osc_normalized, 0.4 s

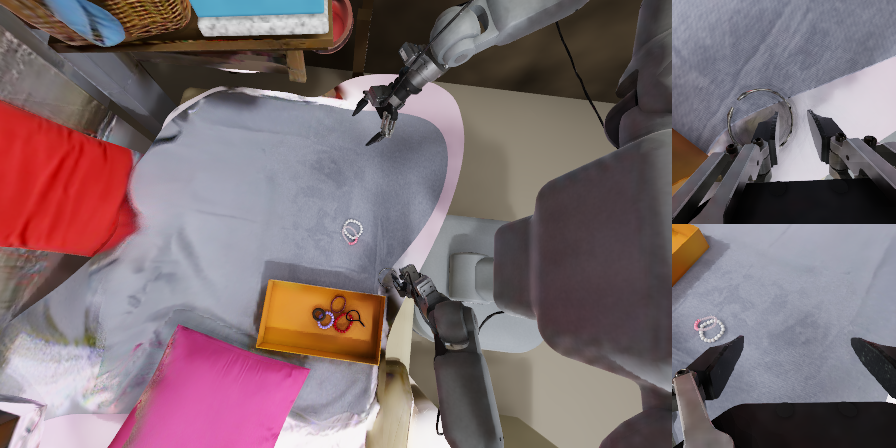R 417 -333 235, 55 33 -77, 50 -86 -1, 100. L 224 34 12, 26 -34 -90, -78 -63 1, 27. Camera 421 86 915, 3 -21 -98, -99 -15 0

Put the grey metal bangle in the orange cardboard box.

[0.000, 0.000, 0.000, 0.000, 0.000, 0.000, -1.00, 0.008, -0.002, 0.000, -0.002, -0.005, -0.006, 1.00]
